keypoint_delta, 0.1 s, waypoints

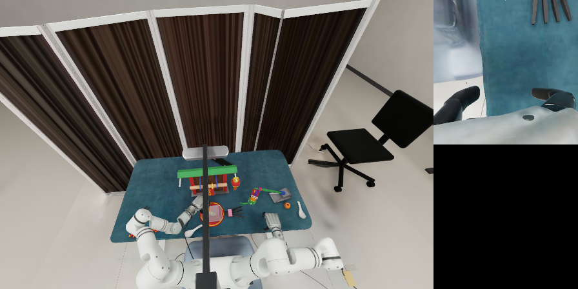R 272 1171 387, -36 93 11, 5 -10 99, 64, tips 0 90 125, -9 142 139, -14 82 80, -29 82 69, -48 84 66. L -111 1165 478, 45 87 -21, 41 0 91, 39, tips -4 93 116, 13 126 139, 14 82 76, 29 81 63, 47 85 58. Camera 1255, -3 73 69, 100 4 0

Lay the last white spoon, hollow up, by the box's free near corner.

R563499485468492519511492526t500501499i500499500 L503513499484501464516501536t500500500m500500500
